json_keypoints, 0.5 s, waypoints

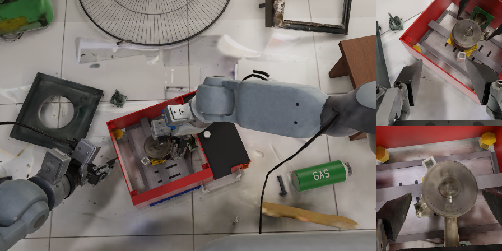R 384 135 106, -12 48 -87, 97 26 1, 83. L 332 259 218, 51 -36 -79, -54 -84 3, 51. Camera 105 62 1183, 30 -1 -96, -2 -100 0
{"right": {"points": [397.8, 77.4, 210.2, 333.7, 121.3, 105.1, 433.7, 147.8, 106.1]}, "left": {"points": [271.7, 302.1, 312.3, 313.1, 229.5, 219.1, 351.5, 288.9, 216.8]}}

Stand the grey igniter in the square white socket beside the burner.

{"right": {"points": [339.8, -97.3, 273.4, 309.7, -23.5, 169.7, 409.3, -52.2, 172.2]}, "left": {"points": [256.2, 209.1, 275.7, 266.7, 144.2, 172.6, 308.5, 163.5, 175.0]}}
